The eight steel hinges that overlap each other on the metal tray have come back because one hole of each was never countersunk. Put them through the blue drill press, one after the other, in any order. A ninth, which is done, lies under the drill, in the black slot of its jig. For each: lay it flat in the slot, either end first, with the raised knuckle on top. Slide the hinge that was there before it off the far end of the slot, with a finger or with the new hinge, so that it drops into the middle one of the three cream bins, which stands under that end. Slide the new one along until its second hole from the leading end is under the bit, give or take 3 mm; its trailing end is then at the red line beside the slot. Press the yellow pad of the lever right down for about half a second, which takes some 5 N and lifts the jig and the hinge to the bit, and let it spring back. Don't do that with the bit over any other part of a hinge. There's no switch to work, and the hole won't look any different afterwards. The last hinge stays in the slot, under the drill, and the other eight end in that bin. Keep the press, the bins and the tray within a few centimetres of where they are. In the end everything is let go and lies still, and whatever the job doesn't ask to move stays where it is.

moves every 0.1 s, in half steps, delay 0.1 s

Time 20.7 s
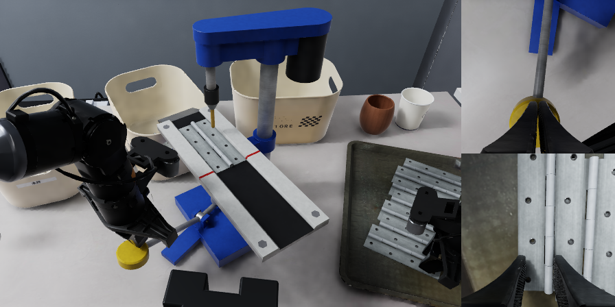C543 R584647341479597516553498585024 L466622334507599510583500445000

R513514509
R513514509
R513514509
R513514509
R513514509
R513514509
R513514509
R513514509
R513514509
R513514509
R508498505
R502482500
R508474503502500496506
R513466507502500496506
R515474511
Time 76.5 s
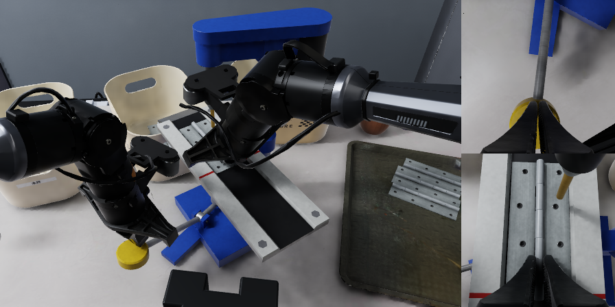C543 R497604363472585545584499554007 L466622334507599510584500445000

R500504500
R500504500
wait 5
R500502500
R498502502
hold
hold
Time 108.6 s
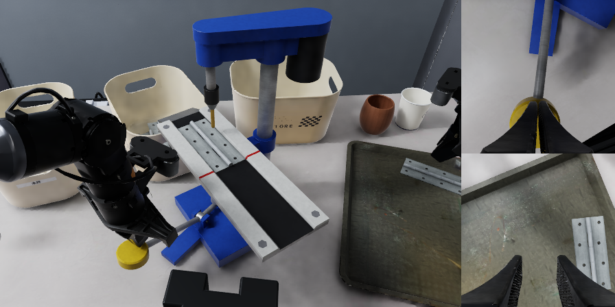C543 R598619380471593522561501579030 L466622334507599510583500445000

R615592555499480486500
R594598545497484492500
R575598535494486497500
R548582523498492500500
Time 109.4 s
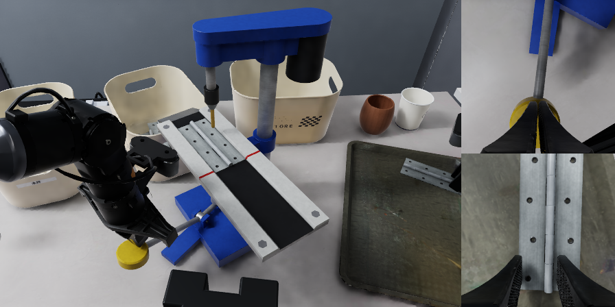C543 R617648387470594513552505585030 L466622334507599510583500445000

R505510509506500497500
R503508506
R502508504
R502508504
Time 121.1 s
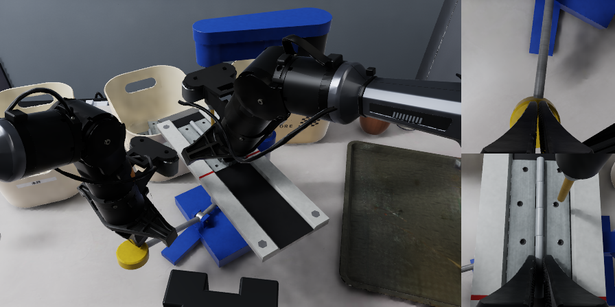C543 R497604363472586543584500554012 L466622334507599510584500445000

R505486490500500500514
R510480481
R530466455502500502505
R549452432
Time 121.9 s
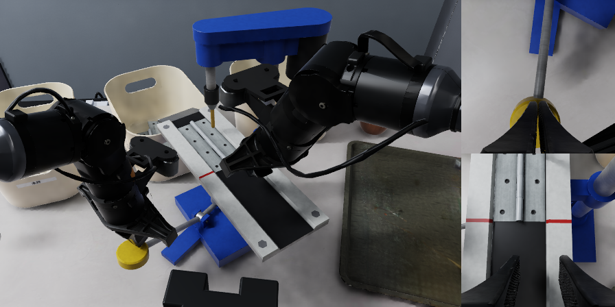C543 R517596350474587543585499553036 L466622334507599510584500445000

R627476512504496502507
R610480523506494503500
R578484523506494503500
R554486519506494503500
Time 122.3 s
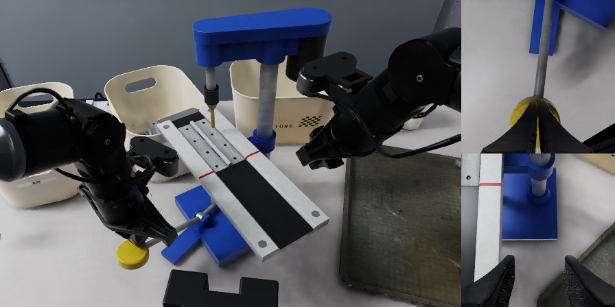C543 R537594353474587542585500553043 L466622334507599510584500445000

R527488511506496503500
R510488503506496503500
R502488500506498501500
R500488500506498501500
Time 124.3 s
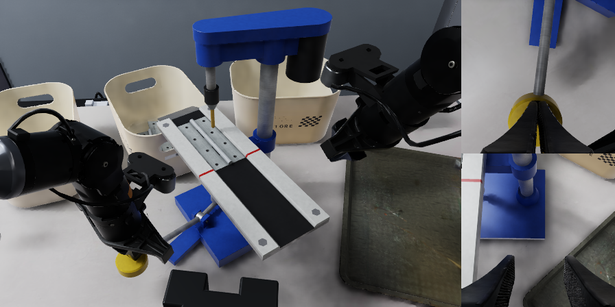C543 R540593354472586543584500554043 L464630331506599511583501444000

L491566489
L493552493
L494538495
L494532497
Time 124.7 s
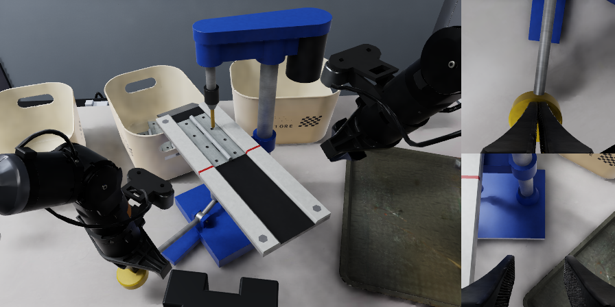C543 R540593354472586543584500554043 L463635330507599511583501444000

L494530497
L494530495
L494532495
L498512498
L500492500
L503468506
L507446511
L511442515
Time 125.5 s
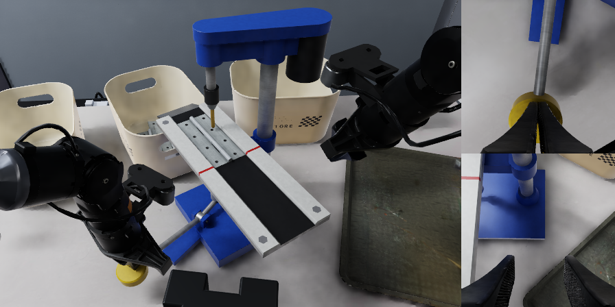C543 R540593354472586543584500554043 L464630331506599510583501444000

L513446515
L509450511
L506452505
L504456500
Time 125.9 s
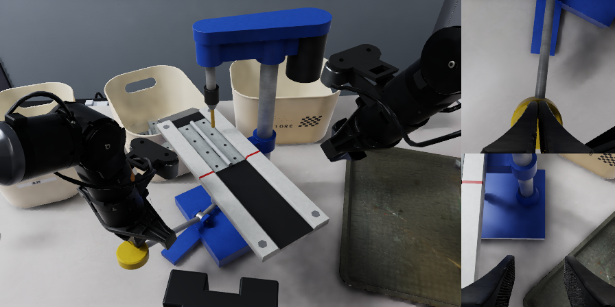C543 R540593354472586543584500554043 L466620334506599511583501444000

L502462498
L500476498
L500488498
L500492498
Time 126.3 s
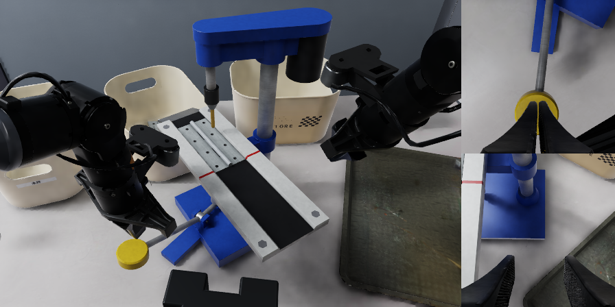C543 R540593354472586543584500554043 L466617334505599510583501444000

L500494498
L500494498
L502494498
L502494498
L500496498
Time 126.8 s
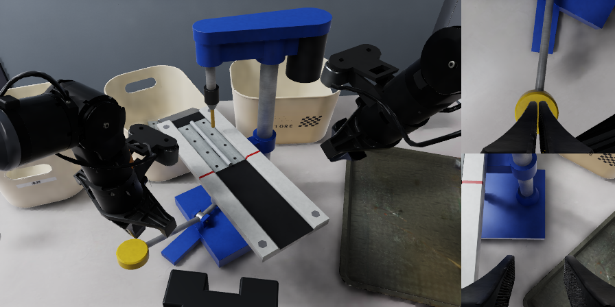C543 R540593354472586543584500554043 L466617334505599510583501445000

hold
hold
hold
hold
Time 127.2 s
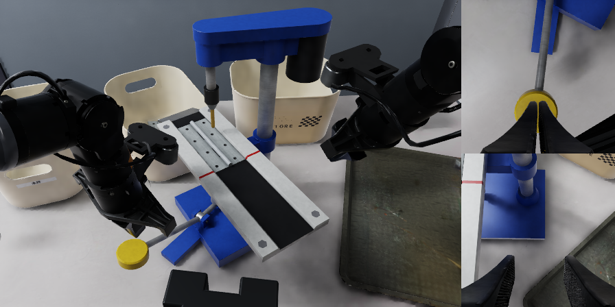C543 R540593354472586543584500554043 L466616334506599511583501445000

hold
hold
hold
hold
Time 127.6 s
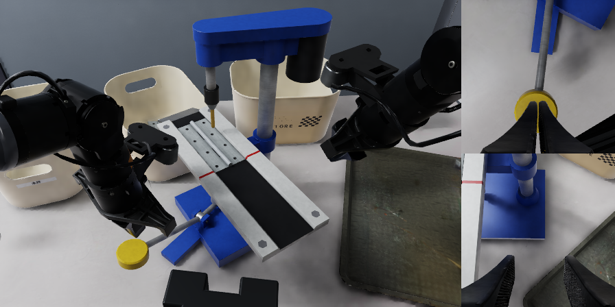C543 R540593354472586543584500554043 L466616334506599511583501445000

hold
hold
hold
hold
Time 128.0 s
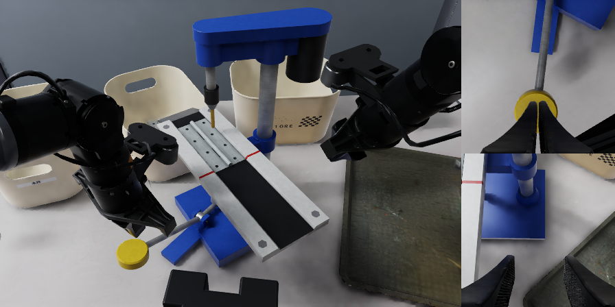C543 R540593354472586543584500554043 L466616334506599511583501445000

hold
hold
hold
hold
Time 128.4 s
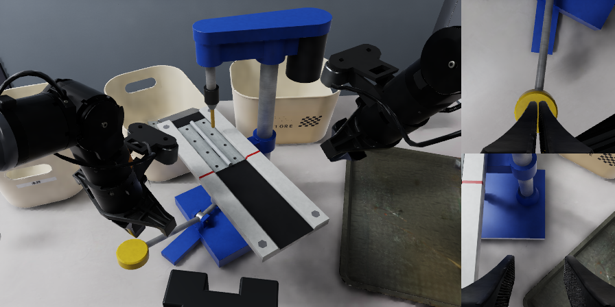C543 R540593354472586543584500554043 L466616334506599511583501445000

done
